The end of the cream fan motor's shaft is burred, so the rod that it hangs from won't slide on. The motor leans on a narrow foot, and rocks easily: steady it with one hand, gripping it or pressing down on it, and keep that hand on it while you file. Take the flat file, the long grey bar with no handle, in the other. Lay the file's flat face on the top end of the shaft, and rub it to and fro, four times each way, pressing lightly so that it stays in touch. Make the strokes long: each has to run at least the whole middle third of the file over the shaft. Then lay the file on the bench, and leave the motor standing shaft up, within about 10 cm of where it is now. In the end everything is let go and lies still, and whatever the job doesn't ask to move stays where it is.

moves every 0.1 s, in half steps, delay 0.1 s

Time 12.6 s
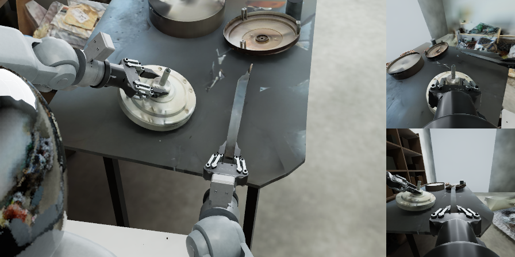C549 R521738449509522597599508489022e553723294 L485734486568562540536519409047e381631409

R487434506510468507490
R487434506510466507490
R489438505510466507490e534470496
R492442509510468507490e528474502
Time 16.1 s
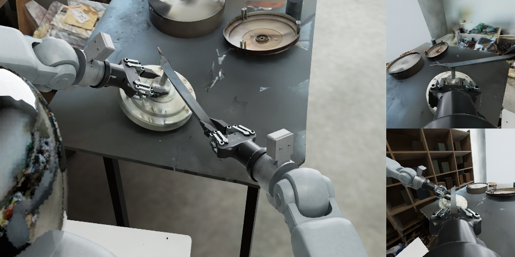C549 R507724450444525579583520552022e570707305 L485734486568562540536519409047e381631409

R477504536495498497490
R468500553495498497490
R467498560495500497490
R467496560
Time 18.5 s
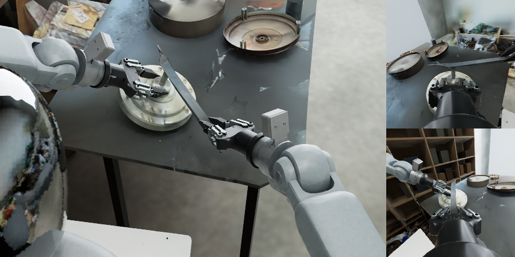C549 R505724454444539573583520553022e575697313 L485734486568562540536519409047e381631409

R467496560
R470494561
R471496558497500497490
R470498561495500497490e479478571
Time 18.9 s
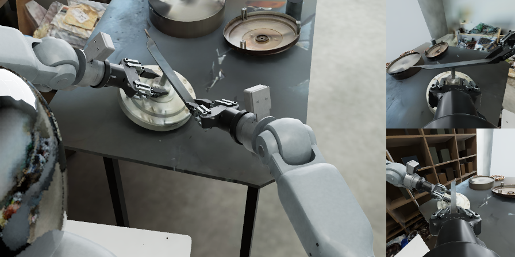C549 R498723465444541572582520553022e571696326 L485734486568562540536519409047e381631409

R473496556e482472566
R479500550496500495490
R482500547494500495490
R488500529
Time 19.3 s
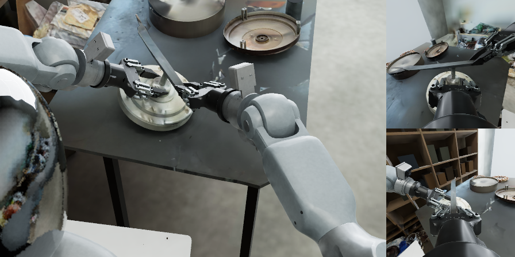C549 R492721476444543570582520553022e567692337 L485734486568562540536519409047e381631409

R498504509
R515512481495500497490e524472491
R524512462495500497490e538466474
R537516448496498495490
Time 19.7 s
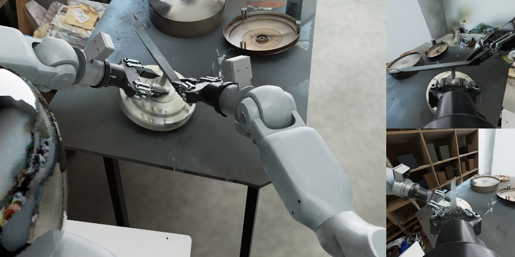C549 R494721474444545570583521553022e569689337 L485734486568562540536519409047e381631409

R532518439
R527516444497500497490
R527518442e534478453
R530518437496498499490e537474448
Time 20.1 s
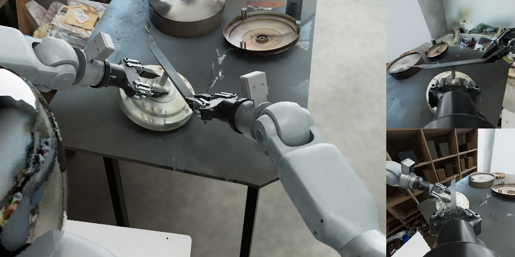C549 R500723462444546569582520553022e576686327 L485734486568562540536519409047e381631409

R535522440
R526520447497498497490
R521520450495498497490
R500510487495498497490
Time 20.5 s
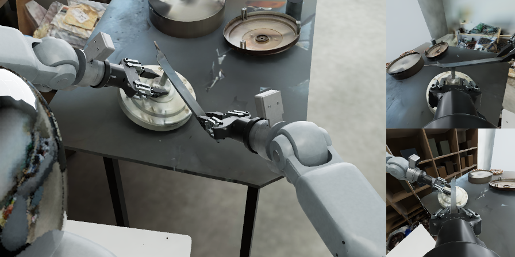C549 R506725452444548567582520554022e581682320 L485734486568562540536519409047e381631409

R484504523495500497490
R469496551495500497490e484484565
R467494560495500497490e480476573
R474492560
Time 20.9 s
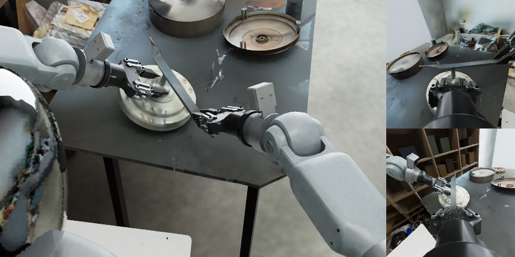C549 R500724460444551566582520554022e578681327 L485734486568562540536519409047e381631409

R474494560497500497490
R474496562495500497490
R475494557e470472563
R481496549497500497490e474464555
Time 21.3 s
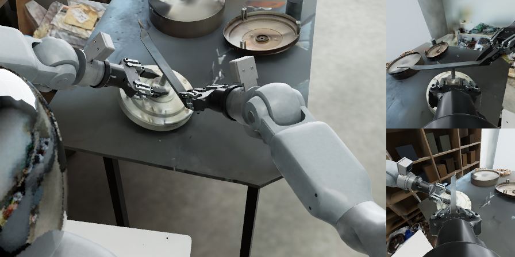C549 R493722471444552564581521554022e572678340 L485734486568562540536519409047e381631409

R487498548496500493490
R494500529
R501502510
R518512482495500497490e516472491
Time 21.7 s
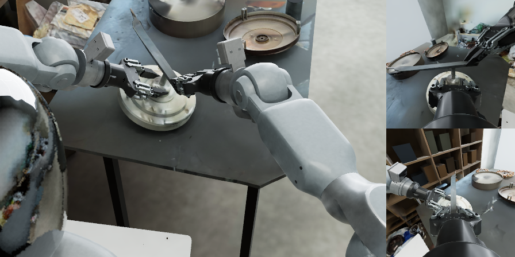C549 R491721477445555563582520554022e570673346 L485734486568562540536519409047e381631409

R527514463e529464477
R539518447496500495490
R536520439
R529518444495500497490
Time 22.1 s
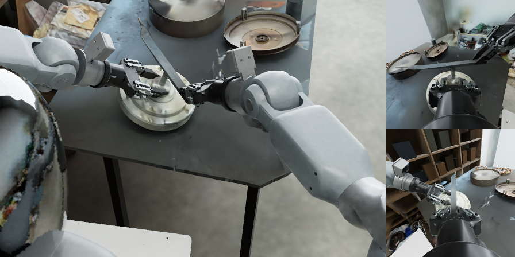C549 R497722468446557562582520554022e575669340 L485734486568562540536519409047e381631409

R529522442e531480456
R532522437e532476451
R536524439497498497490
R530522447495498497490
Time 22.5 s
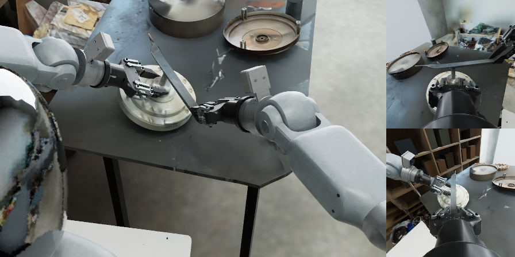C549 R503725456446558561582520554022e581666331 L485734486568562540536519409047e381631409

R526518453
R505510488494498495490
R484504523494498495490e485480540
R470492553e473478564
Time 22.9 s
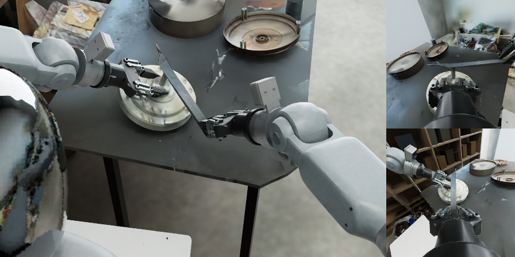C549 R503726454446561558581520555022e582664330 L485734486568562540536519409047e381631409

R474490562497500497490
R478490561494502495490
R476490561
R473488566497500497490
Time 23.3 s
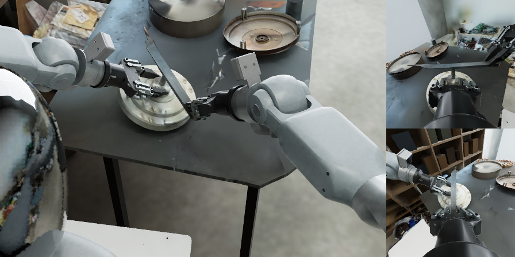C549 R497724465447563557582520554022e575660342 L485734486568562540536519409047e381631409

R478488559e459468558
R484488553e463462550
R491494546496502495490
R498498530
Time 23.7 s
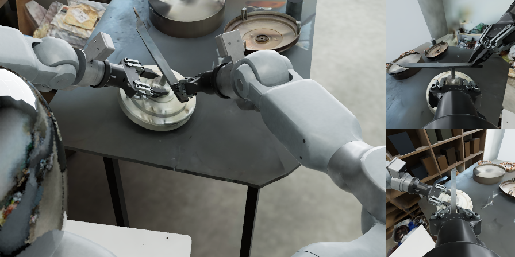C549 R491722475447565555581520555022e569656352 L485734486568562540536519409047e381631409

R502498514
R520510484497500497490e508470493
R527514465e519462480
R539516449496500495490
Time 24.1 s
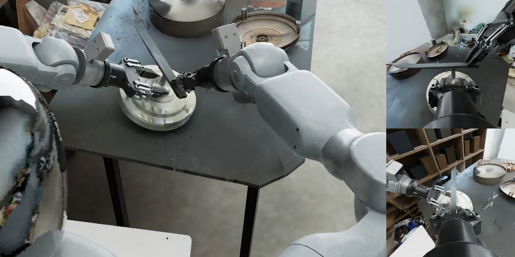C549 R492722474447566554581520555022e568653352 L485734486568562540536519409047e381631409

R541518440
R534518444497500497490
R531518449
R526514453498498499490e522476469
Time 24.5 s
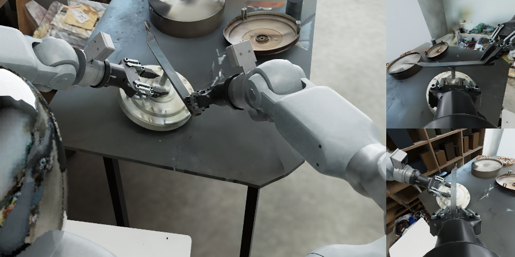C549 R499725463449567553582519555022e575650344 L485734486568562540536519409047e381631409

R526516459e517472474
R523512466
R519510474
R517510478497500497490
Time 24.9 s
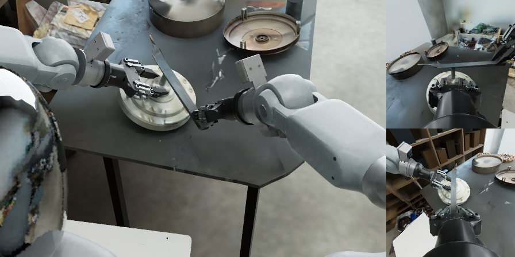C549 R503727456448568552581520555022e578647339 L485734486568562540536519409047e381631409

R512508484
R513508486
R514510485e503478495
R514508485e501474496
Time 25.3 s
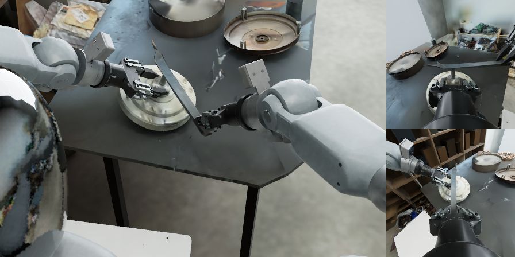C549 R504728453448568552581520555022e579646337 L485734486568562540536519409047e381631409

R514508485
R509508489
R509506495
R508504498
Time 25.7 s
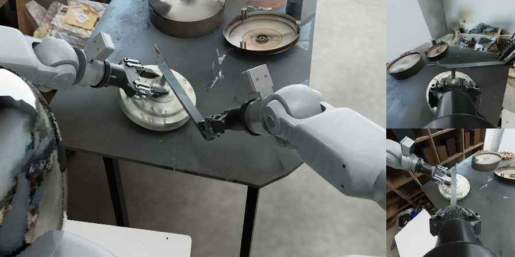C549 R505728451449569551581519555022e580643336 L485734486568562540536519409047e381631409

R506504498
R506504500
R506504500
R506504500
R506504500
R504504501
R504504499
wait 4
R502484501506506505490
R507468502513512509490
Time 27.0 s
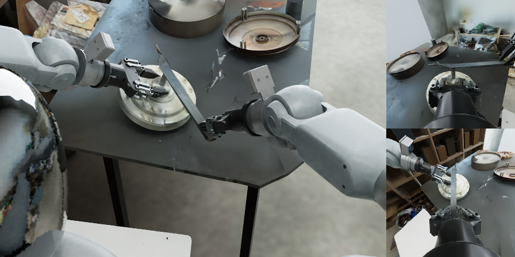C549 R507728451450568553582519553022e581644334 L485734486568562540536519409047e381631409

R512474505512524505490
R514490504504532499490
R511506501497532497490
R514510504496532493490
